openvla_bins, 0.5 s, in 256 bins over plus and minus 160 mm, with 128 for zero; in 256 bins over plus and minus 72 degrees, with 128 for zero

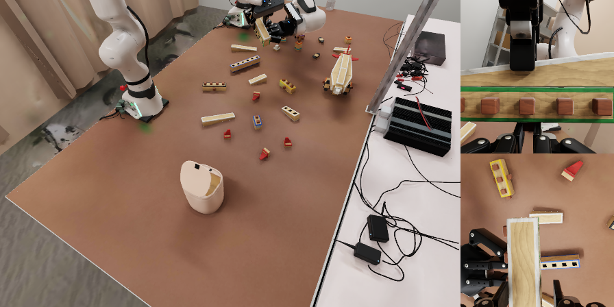R 127 -567 1101, 6 31 95, -92 38 -6, 49. L 137 -554 1169, -92 33 -23, -39 -87 30, 14. Camera 848, -3 -62 -78

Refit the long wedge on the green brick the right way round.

128 128 128 128 128 128 143 128 128 128 128 128 128 0
